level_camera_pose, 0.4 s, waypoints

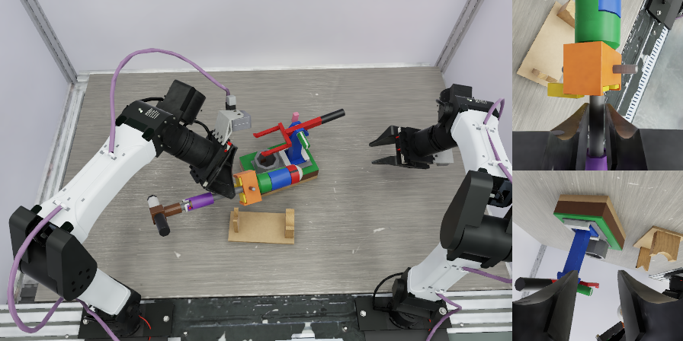R 275 799 516, -48 85 23, 2 27 -96, 39. L -58 734 393, 73 68 -6, 40 -49 -77, 14. Camera 959, -1 86 51, 100 1 0
R569700379452585523502527404039 L486683348573568494540451423014

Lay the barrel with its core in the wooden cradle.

L490696351571570497517478404000
